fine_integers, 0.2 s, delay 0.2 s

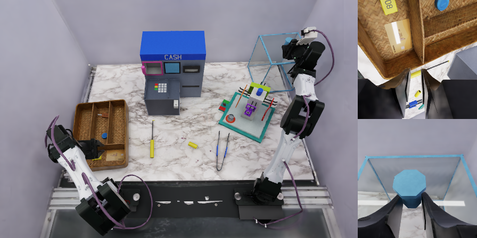R 658 -497 245, 100 9 -4, 9 -100 0, 26. L 180 369 132, 43 2 -90, 90 2 43, 14. Camera -160 21 979, 49 1 -87, 0 -100 -1
65787,-49725,24474,-22169,-974,-21303,2603,17966,36883,13233,19613,20021,4547,1430

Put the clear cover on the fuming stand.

64575,-48894,30306,-21888,-751,-21507,0,17982,36876,13257,19598,20024,4553,1400
